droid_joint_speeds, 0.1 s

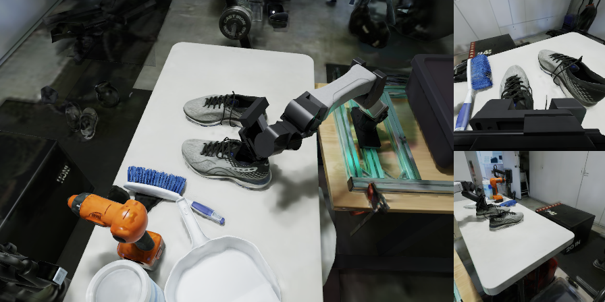R joints 40 135 135 -65 50 59, 469 252 76, 70 -42 -57, -52 -86 -1, 20. Camera 503 759 768, 2 -58 -81, -100 -5 1

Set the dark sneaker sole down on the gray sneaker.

[-0.17, -0.61, -0.36, 0.29, -0.07, -0.47, 1.00]
